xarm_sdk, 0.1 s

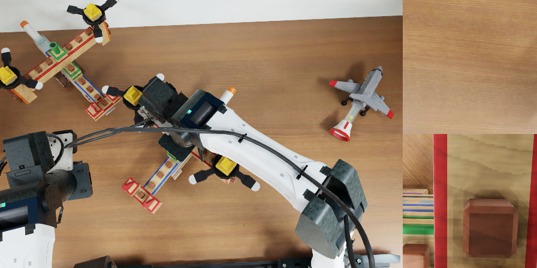R 304 63 172, 23 13 -96, 75 -66 9, 31. L 218 283 209, 42 4 -91, 11 -99 0, 29. Camera 30 27 893, 36 -1 -93, -5 -100 -1
right.set_servo_cartesian([303.9, 63.4, 171.6, 174.7, -14.4, 50.2])
right.set_gripper_position(280)
left.set_servo_cartesian([217.9, 282.8, 208.5, 180.0, -24.8, 6.1])
left.set_gripper_position(254)

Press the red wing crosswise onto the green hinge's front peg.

right.set_servo_cartesian([304.3, 63.1, 167.6, 174.7, -14.2, 50.2])
right.set_gripper_position(0)
left.set_servo_cartesian([217.8, 282.8, 208.5, 179.9, -24.7, 6.1])
left.set_gripper_position(264)
